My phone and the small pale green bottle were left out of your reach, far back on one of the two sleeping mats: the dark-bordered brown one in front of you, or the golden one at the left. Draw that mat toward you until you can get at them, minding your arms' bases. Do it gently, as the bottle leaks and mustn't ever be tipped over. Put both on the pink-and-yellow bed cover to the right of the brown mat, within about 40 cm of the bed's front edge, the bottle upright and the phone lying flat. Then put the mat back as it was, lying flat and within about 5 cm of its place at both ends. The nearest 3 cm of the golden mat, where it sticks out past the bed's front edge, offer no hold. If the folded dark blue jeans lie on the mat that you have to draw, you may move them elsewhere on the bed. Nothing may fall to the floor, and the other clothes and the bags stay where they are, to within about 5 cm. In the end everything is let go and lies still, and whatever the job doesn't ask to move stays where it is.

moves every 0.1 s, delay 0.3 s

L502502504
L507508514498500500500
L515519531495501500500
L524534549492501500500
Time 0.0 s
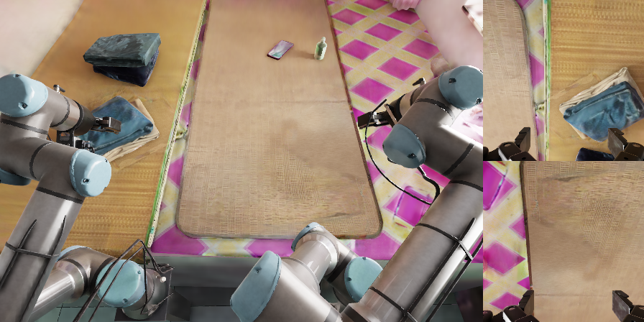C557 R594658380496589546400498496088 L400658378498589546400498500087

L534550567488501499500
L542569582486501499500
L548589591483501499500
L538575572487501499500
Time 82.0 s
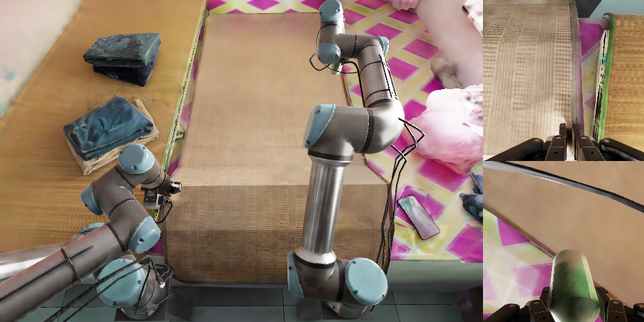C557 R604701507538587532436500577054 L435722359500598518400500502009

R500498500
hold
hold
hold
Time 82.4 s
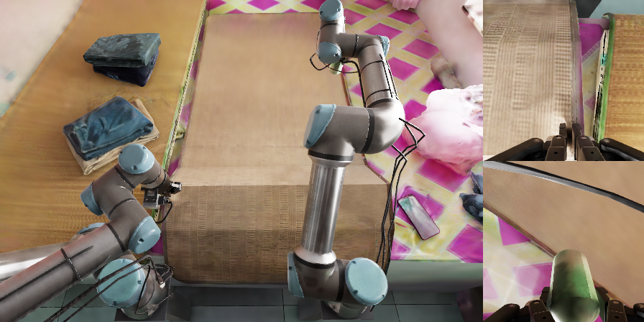C557 R604701507538587532436500577054 L435722359500598518400500502009

R505499498
R519500490500503500490
R541501478500506500490
R567503461500511500490
R591504442500516500490
R611506421500521500490
R590506433500517500490
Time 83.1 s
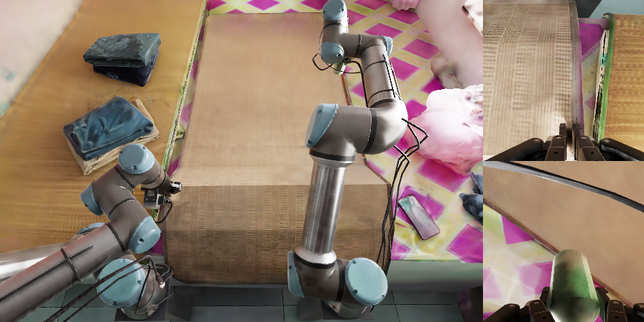C557 R608700505539587531437500578054 L435722359500598518400500502009

R598508416500520500490
R602511399500522500490
R582510415500518500490
R587513395500521500490
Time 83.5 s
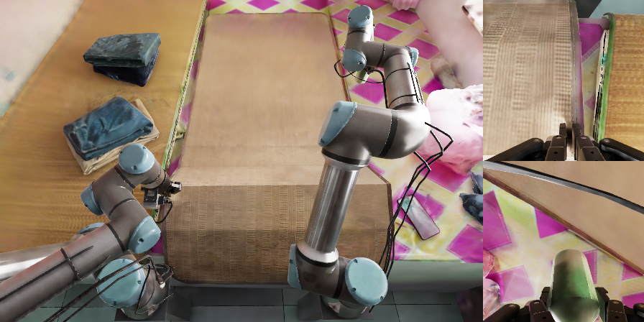C557 R631701490543587525449500586054 L435722359500598518400500502009

R562511420500516500490
R568514399500519500490
R569518379500522500490
R555516399500519500490
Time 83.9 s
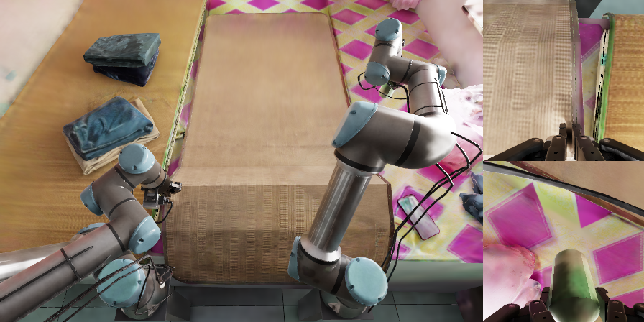C557 R653703468546587518464500593054 L435722359500598518400500502009

R553520382499521500490
R546522374499522500490
R534519398499518500490
R528521392500519500490
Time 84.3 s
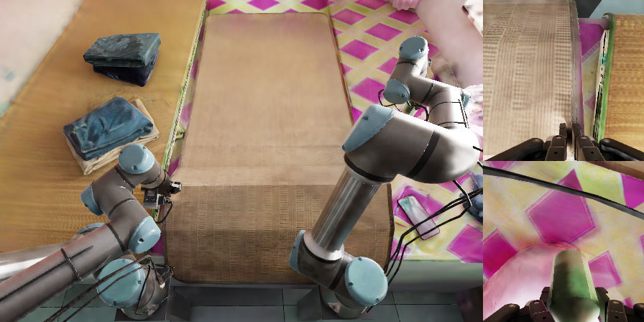C557 R669706443548587511479500598054 L435722359500598518400500502009

R521522393500518500490
R516523395500518500490
R510521405500516500490
R506517426500513500490
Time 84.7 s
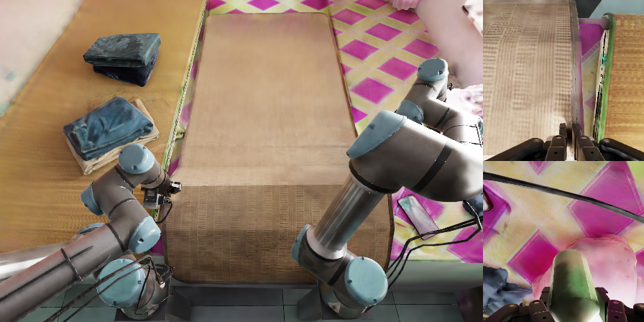C557 R678710420549587503493500600054 L435722359500598518400500502009

R502512451500508500490
R501508471500505500490
R500505485
R500503492
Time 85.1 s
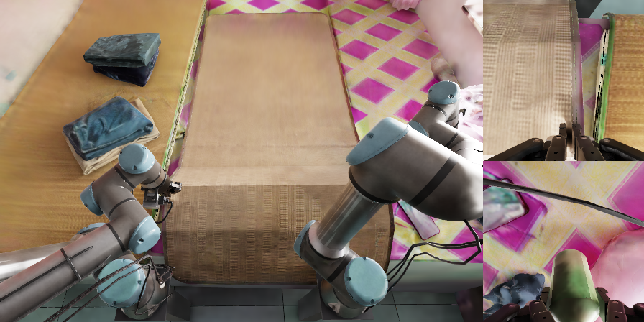C557 R682714396549587496507500600054 L435722359500598518400500502009

R500502496
R499502498
R499502499
R499501499
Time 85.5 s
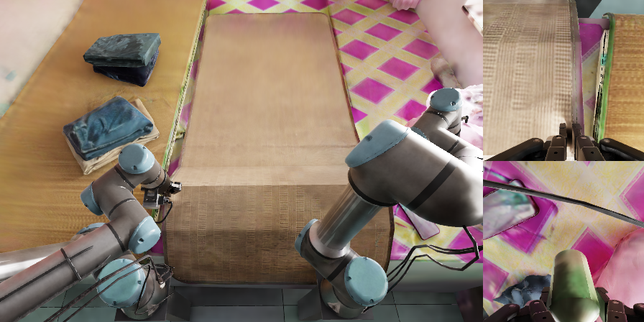C557 R682716389549587495511500599054 L435722359500598518400500502009

hold
hold
hold
hold
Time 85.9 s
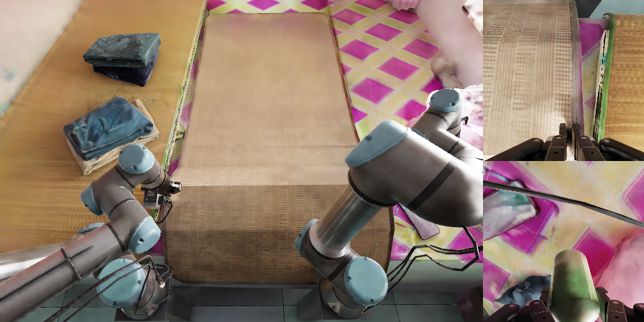C557 R682716389549587494512500599054 L435722359500598518400500502009

R501509502
R503533503
R504563504
R502588502
R499598500
R497587497
R496562497
R497539497
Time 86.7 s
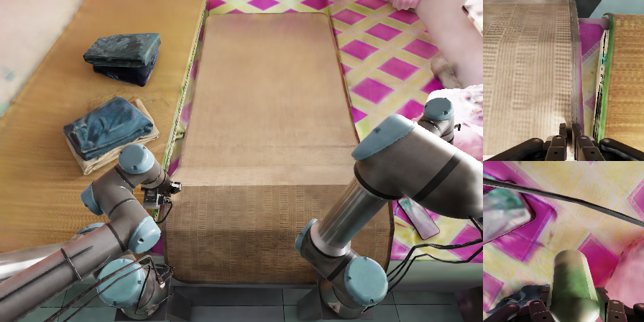C557 R683725389549587494512500599054 L435722359500598518400500502009

R498521498
R499511499
R499505500
R500503500
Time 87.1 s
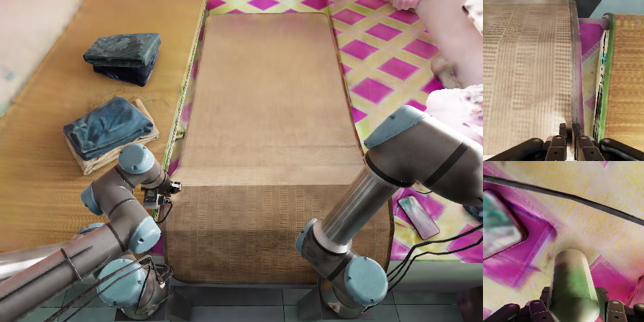C557 R682745389549587494512500599054 L435722359500598518400500502009

hold
hold
hold
R500501500
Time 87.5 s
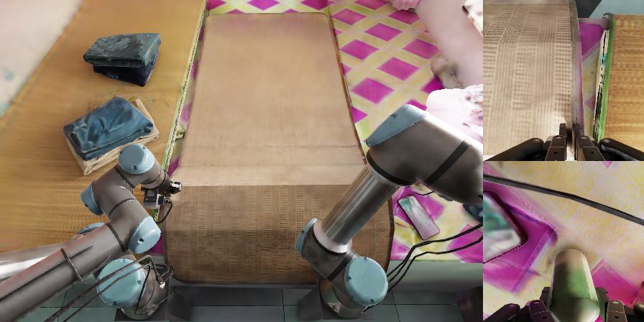C557 R682747389549587494512500599054 L435722359500598518400500502009

hold
R500501500
R500502500
R500503500
R500503500
R500503500
R500503500
R500503500
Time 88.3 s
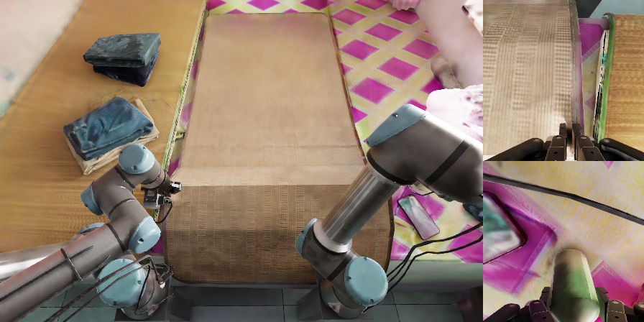C557 R682748389549587494512500599054 L435722359500598518400500502009

R500503500
R500504500
R500500500
hold
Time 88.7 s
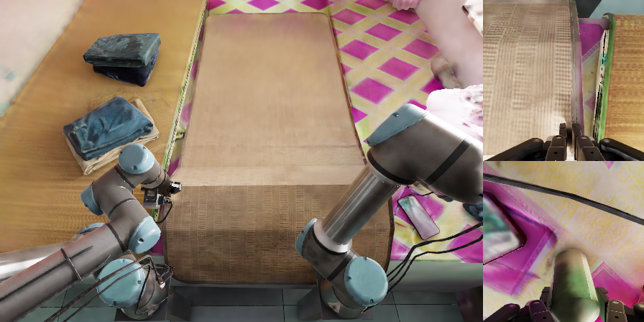C557 R682748389549587494512500599054 L435722359500598518400500502009

R499499500
R499498500
R500497500
R500496500
R501496501
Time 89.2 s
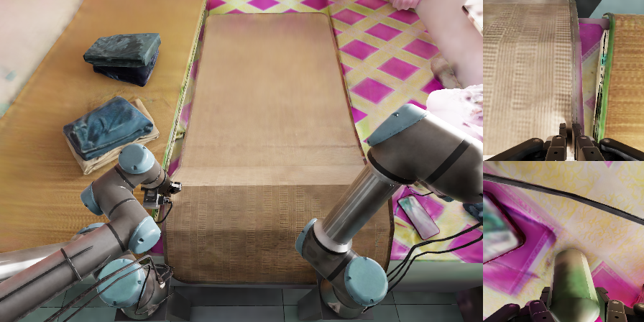C557 R683748389549587495512500599054 L435722359500598518400500502009

R501497501
R501497501
R501498501
R501498501
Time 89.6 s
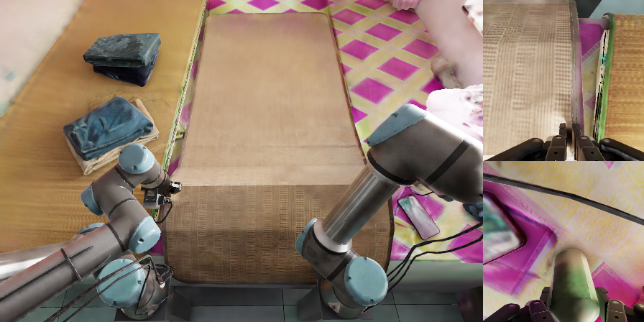C557 R682748389549587494512500599054 L435722359500598518400500502009

R501498501501500499534
R500498500500500499534
R500498500500500500534
R500499500500500500534
R499500499500500500533
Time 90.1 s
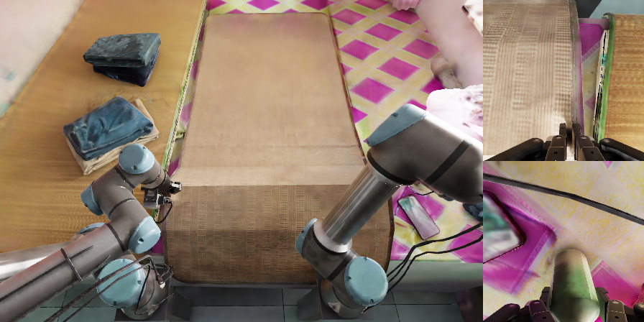C557 R683748389549587494512500599054 L435722359500598518400500502009

R499501499500500500515
R499494499
R499487499
R499472500
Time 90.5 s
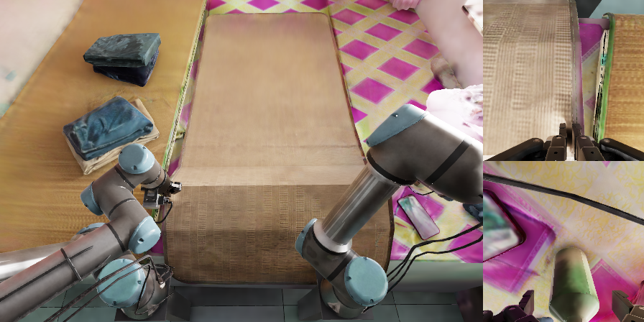C557 R683747389549587495512499599088 L435722359500598518400500502009

R499459500
R496443504
R492433506
R487430509
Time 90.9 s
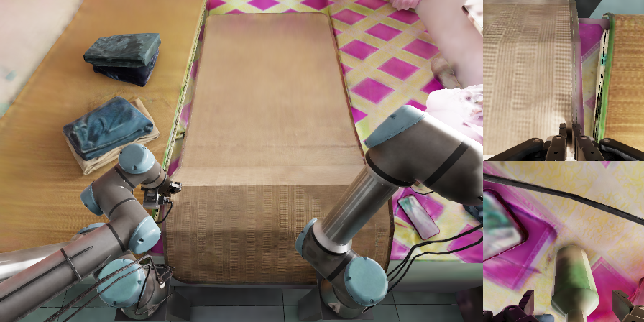C557 R682744389549587495512500599088 L435722359500598518400500502009

R483430511
R484442510
R486453508
R490467506
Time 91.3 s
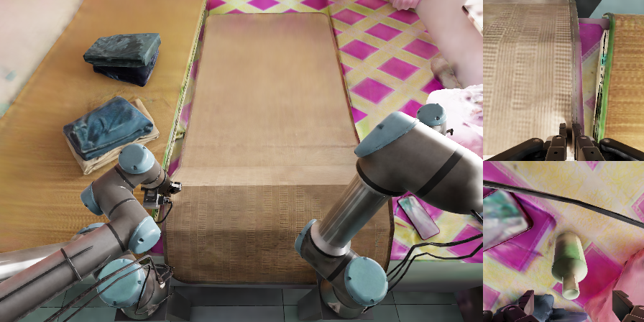C557 R681730390549587495512500599088 L435722359500598518400500502009

R493478504
R496487503
R498492502
R499496501
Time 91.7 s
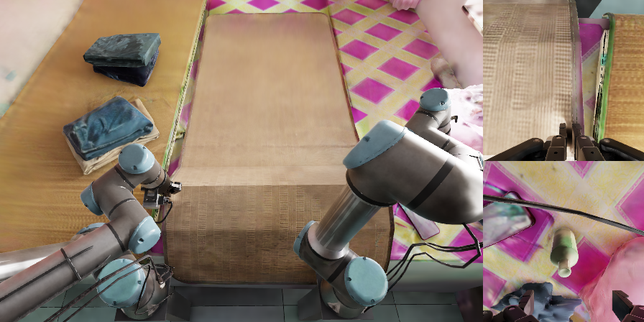C557 R677718392549587495512500599088 L435722359500598518400500502009

R500498501
hold
hold
hold
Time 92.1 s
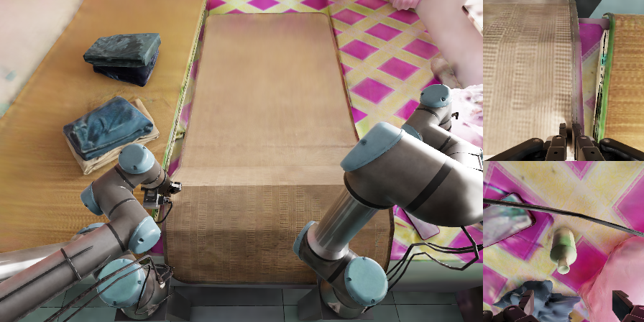C557 R676715393549587495512500599088 L435722359500598518400500502009

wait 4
R499501501499499501500
R496504503498496502500
R492508507496491504500
R487513511494485506500
R481518516491478508500
R475522520489472510500
R470526524488467512500
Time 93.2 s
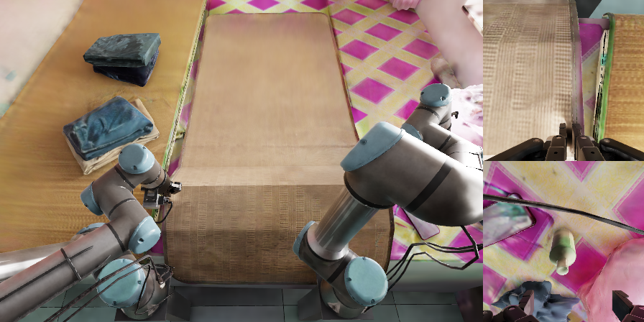C557 R676716394548587495509501600088 L435722359500598518400500502009

R465529526487462513500
R460532528486457514500
R456534529486454515500
R453535529486451516500
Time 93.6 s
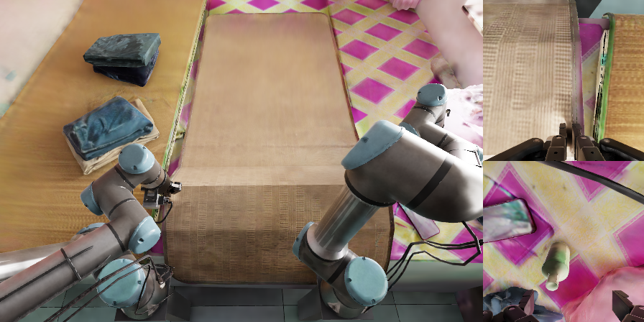C557 R670721398542591497487510599088 L435722359500598518400500502009

R450535529487449516500
R448535528488448517500
R447534527489448516500
R447532525491450516500
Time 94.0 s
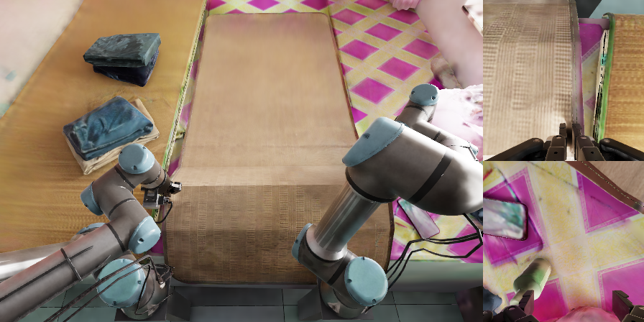C557 R660729405531595499450517585088 L435722359500598518400500502009

R449530522492452515500
R451527520494455514500
R454524517495458513500
R459521515497462512500
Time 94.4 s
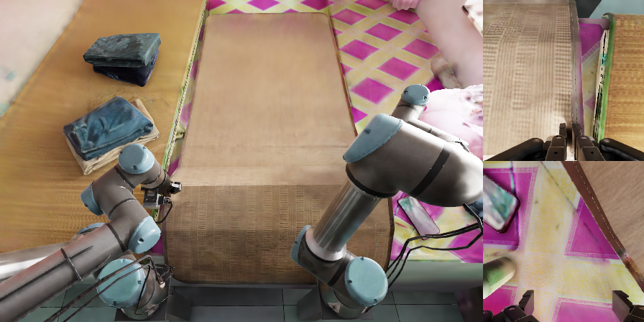C557 R648737411518598501418515555088 L435722359500598518400500502009

R464517512498468510500
R471514510499474509500
R479510507499481506500
R486506504499488504500
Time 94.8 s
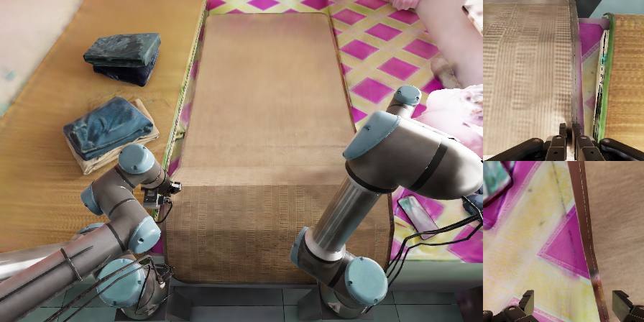C557 R637743416507600500403506522088 L435722359500598518400500502009

R492503502500493502500
R496502501500497501500
R498501501
hold
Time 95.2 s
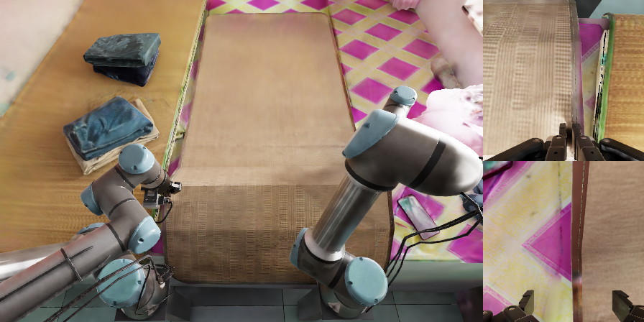C557 R631746417501600500400501504088 L435722359500598518400500502009

hold
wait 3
R500500499500500500489
R499501498500500500489
R499502497500500500489
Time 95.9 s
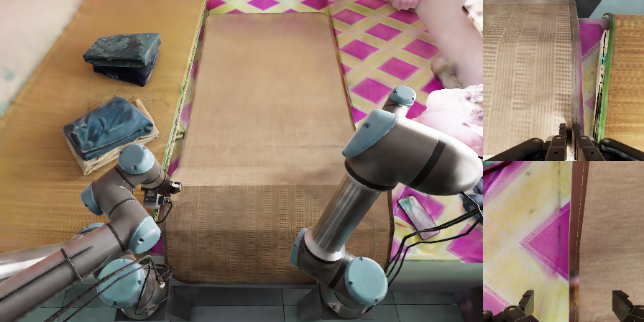C557 R630746418500600500400500502088 L435722359500598518400500502009

R499502497
R499501498
R500501498500500500488
R500501498500500500488
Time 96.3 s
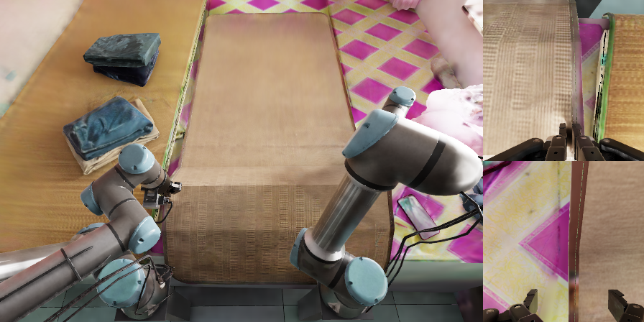C557 R630747417500600500400500502079 L435722359500598518400500502009

R500501497500500500488
R499501497
R499501497500500500495
R499501498500500500488
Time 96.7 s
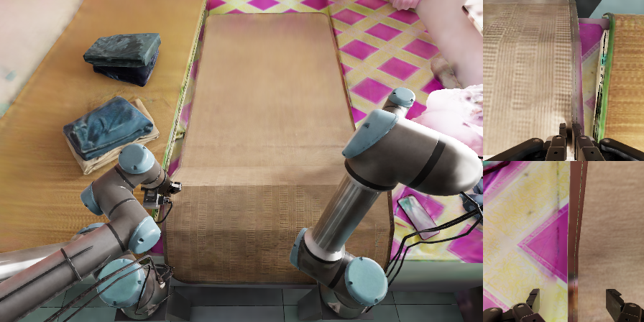C557 R630747417500600500400500502073 L435722359500598518400500502009

R499501498500500500488
R500502498500500500488
R500502497
R500501498500500500495
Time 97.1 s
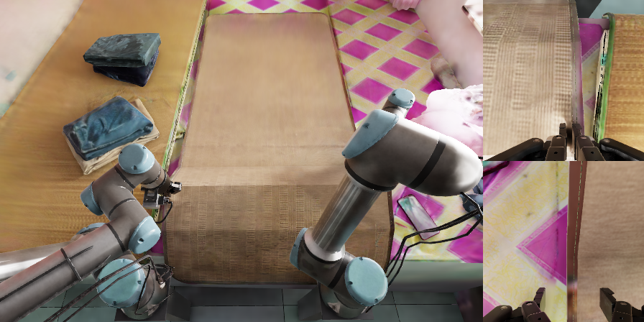C557 R629748416500600500400500502065 L435722359500598518400500502009

R500501498500500500488
R499501498500500500488
R499502497500500500488
R499502497
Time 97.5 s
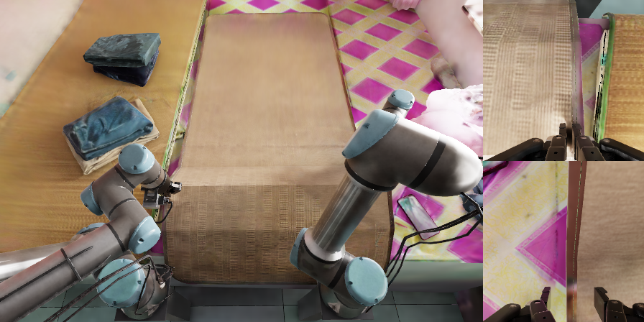C557 R629748416500600500400500502053 L435722359500598518400500502009

R499502498
R500502498500500500492
R500502498500500500492
R500502498500500500492
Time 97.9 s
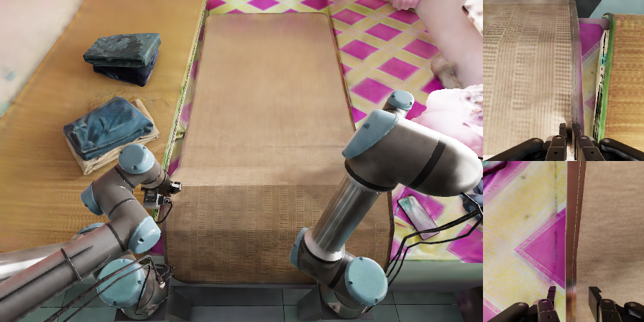C557 R629749415500600500400500502041 L435722359500598518400500502009

R500502498
R500503498500500500495
R500503499
R500503499
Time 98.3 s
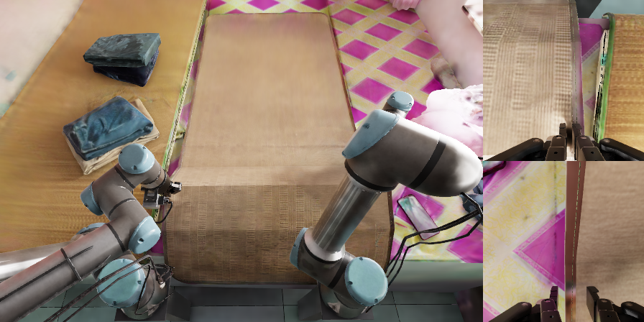C557 R629749415500600500400500502035 L435722359500598518400500502009

R500504499
R500504499
R500504499
R500504500
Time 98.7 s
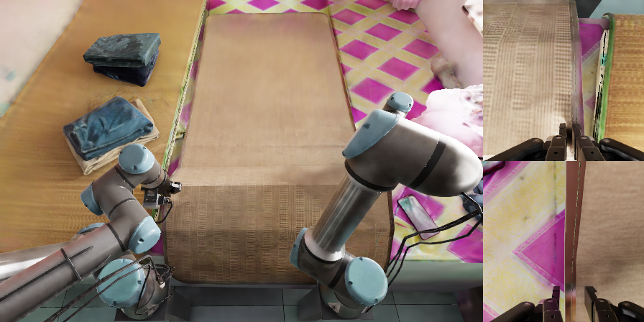C557 R628750414500600500400500502032 L435722359500598518400500502009

R500505500
R500505500
R500505500
R500505500
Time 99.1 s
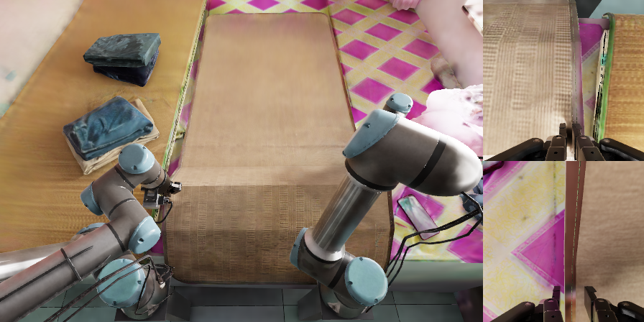C557 R628751414500600500400500502031 L435722359500598518400500502009

R500504500
R500504500
R500504500
R500504500
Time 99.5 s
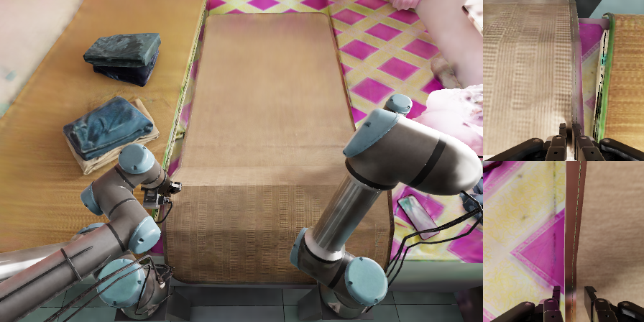C557 R628752414500600500400500502031 L435722359500598518400500502009

R500505500
R500505500
R500505500
R500505500
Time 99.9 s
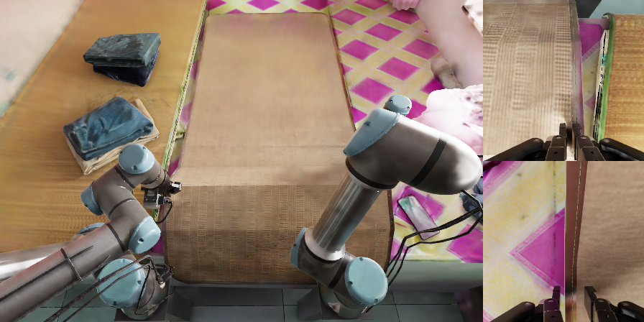C557 R628753414500600500400500502031 L435722359500598518400500502009

R500504499
R500504500
R500504500
R500504500
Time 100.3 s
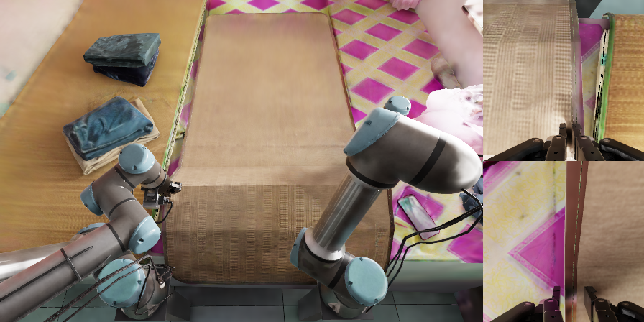C557 R628754414500600500400500502031 L435722359500598518400500502009

R500500500
R500500500
hold
hold
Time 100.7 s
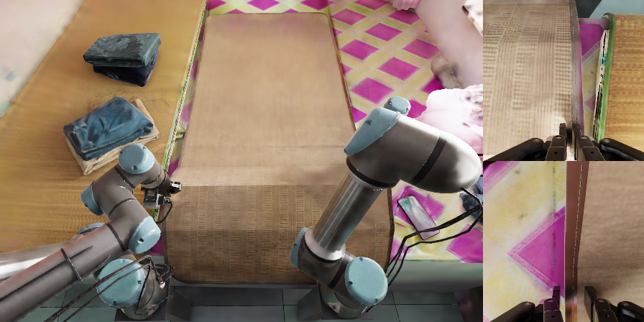C557 R628754414500600500400500502031 L435722359500598518400500502009

R500499500500500500470
R500499500500500500470
R500499500500500500470
hold
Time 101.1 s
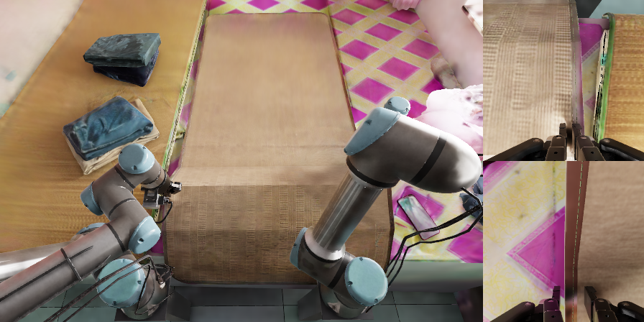C557 R628755414500600500400500502031 L435722359500598518400500502009

R497500500500500501480
R496501500500500501491 L502499500
R496501500500500501491 L502499500
R496501500500500501491 L502499500
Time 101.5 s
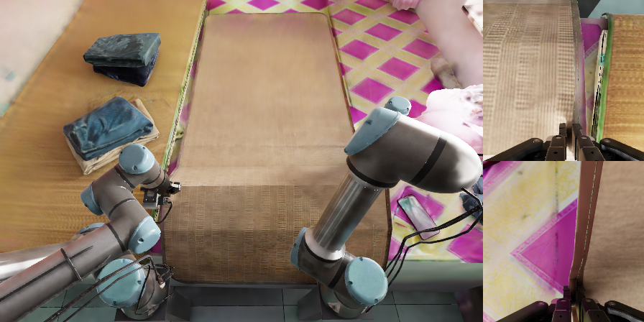C557 R629754414501600500400501502009 L434722359499598518400499502009

R496501500 L502499500
R497501500 L502499500
R497501500 L502499500
R497501500 L502499500
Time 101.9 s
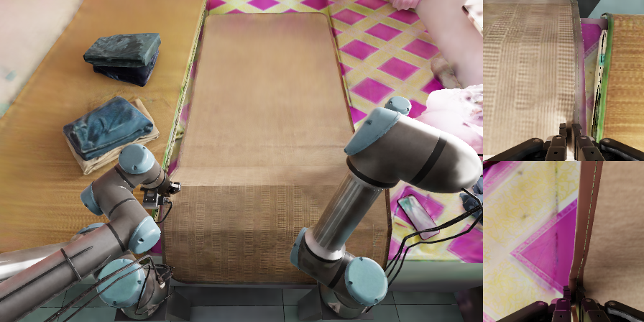C557 R629754414501600500400501502009 L434722359499598518400499502009

R497501500 L502499500
R497501500 L502499500
R497501500 L502499500
R500499502 L502497502
